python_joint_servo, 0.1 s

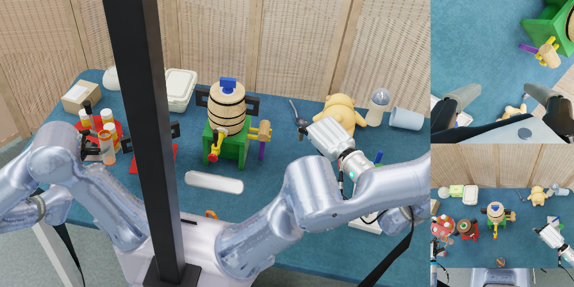R joints 26 -54 5 -104 -105 73 -11, 353 -223 243, 36 30 -88, 59 66 46, 49, tips 3 65 133, 5 135 140, -7 87 84, -25 86 81, -44 91 80. L joints 30 -96 -40 -113 -105 -52 180, 317 348 158, 69 -64 -34, 67 74 -2, 37, tips 0 65 136, 1 125 145, 11 83 87, 29 84 82, 48 90 80. Camera -438 -171 1050, 67 17 -72, 24 -97 0
right.servo_j([0.448, -0.938, 0.083, -1.815, -1.840, 1.269, -0.200])
right.gripper.move(0.049)
right.move_thumb(0.003, 0.065, 0.133)
right.move_index(0.005, 0.135, 0.140)
right.move_middle(-0.007, 0.087, 0.084)
right.move_ring(-0.025, 0.086, 0.081)
right.move_little(-0.044, 0.091, 0.080)
left.servo_j([0.518, -1.669, -0.704, -1.975, -1.824, -0.899, 3.136])
left.gripper.move(0.037)
left.move_thumb(0.000, 0.065, 0.136)
left.move_index(0.001, 0.125, 0.145)
left.move_middle(0.011, 0.083, 0.087)
left.move_ring(0.029, 0.084, 0.082)
left.move_little(0.048, 0.090, 0.080)

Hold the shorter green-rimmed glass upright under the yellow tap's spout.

right.servo_j([0.426, -0.928, 0.082, -1.757, -1.772, 1.276, -0.071])
right.gripper.move(0.056)
right.move_index(0.005, 0.134, 0.140)
left.servo_j([0.469, -1.685, -0.778, -1.933, -1.938, -0.908, 3.157])
left.gripper.move(0.021)
left.move_index(0.001, 0.124, 0.145)
